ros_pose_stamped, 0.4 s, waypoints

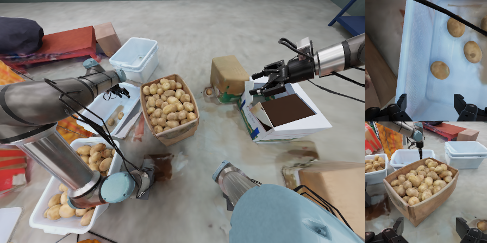R 435 -232 598, 19 68 -71, 96 -28 0, 87. L 611 571 245, 1 -18 -98, 15 97 -18, 80. Camera 74 9 941, 44 7 -89, 9 -99 -4
right_pose: {position: {x: 0.4348, y: -0.2321, z: 0.5983}, orientation: {x: -0.737, y: -0.556, z: -0.306, w: 0.232}}
right_gripper: {position: 0.0873}
left_pose: {position: {x: 0.6106, y: 0.5707, z: 0.2452}, orientation: {x: 0.075, y: 0.993, z: -0.092, w: 0.010}}
left_gripper: {position: 0.0803}

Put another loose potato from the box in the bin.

right_pose: {position: {x: 0.4348, y: -0.2320, z: 0.5983}, orientation: {x: -0.737, y: -0.555, z: -0.306, w: 0.232}}
right_gripper: {position: 0.0867}
left_pose: {position: {x: 0.6506, y: 0.4436, z: 0.3940}, orientation: {x: -0.105, y: 0.994, z: -0.042, w: 0.004}}
left_gripper: {position: 0.0753}
